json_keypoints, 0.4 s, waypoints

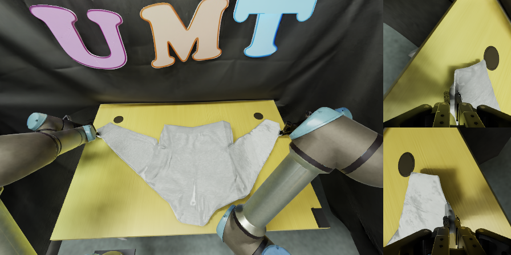R 612 -580 45, 31 43 -85, -38 -76 -52, 9. L 639 498 43, 38 -37 -85, 47 -71 52, 9. Camera 15 -21 901, 61 -3 -79, -4 -100 1
{"right": {"points": [574.6, -631.7, 146.9, 617.8, -569.5, 52.6, 606.8, -591.5, 37.5]}, "left": {"points": [594.1, 542.6, 145.1, 646.4, 487.8, 50.8, 632.5, 508.6, 35.6]}}

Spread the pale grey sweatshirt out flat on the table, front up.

{"right": {"points": [575.9, -631.8, 140.7, 616.5, -572.1, 44.4, 608.7, -587.3, 33.8]}, "left": {"points": [596.0, 543.4, 141.4, 645.3, 491.2, 44.7, 635.5, 505.2, 34.3]}}
